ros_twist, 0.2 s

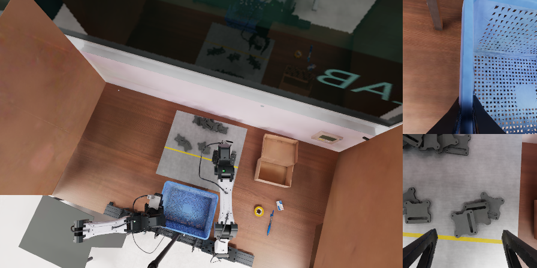R 486 -113 224, 47 5 -88, 11 -99 0, 71. L 146 135 133, 60 -10 -80, 6 -98 17, 9. Camera 228 -86 1475, 25 10 -96, 31 -95 -1

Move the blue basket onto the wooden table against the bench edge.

right_twist: {linear: {x: -0.002, y: 0.035, z: -0.002}, angular: {x: 0.00, y: 0.00, z: 0.02}}
right_gripper: {position: 0.070}
left_twist: {linear: {x: 0.000, y: 0.000, z: -0.089}, angular: {x: 0.00, y: 0.00, z: 0.00}}
left_gripper: {position: 0.000}
